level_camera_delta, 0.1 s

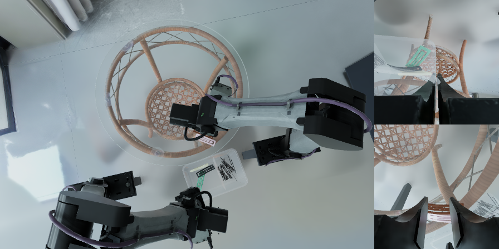R 60 768 138, 9 95 29, 93 2 -36, 32. L 15 816 -78, 13 99 5, -93 14 -33, 2. Camera 784, 0 98 18, 100 0 0

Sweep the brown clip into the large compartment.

R470505460497475501499 L500500500500500500498
